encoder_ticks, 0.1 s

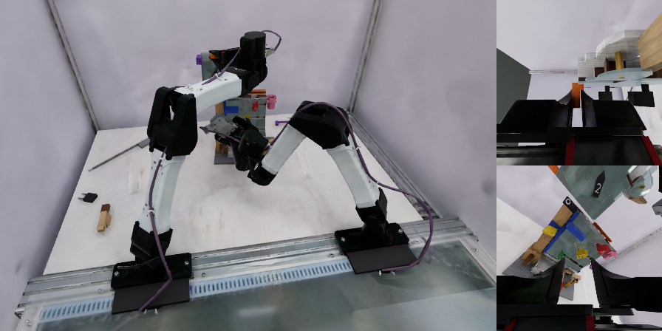R joints 56 125 61 83 51 -61, 399 10 184, 98 5 20, -11 -71 70, 54. L joints -45 118 113 6 -67 92, 477 74 400, 93 38 1, 0 3 -100, 12. Camera -472 137 727, 76 -14 -63, -17 -98 0
2686,3466,2737,2994,2633,1359,54,1540,3388,3331,2118,1289,3099,12

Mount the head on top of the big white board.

2686,3466,2737,2994,2633,1359,54,1536,3391,3333,2114,1284,3082,0
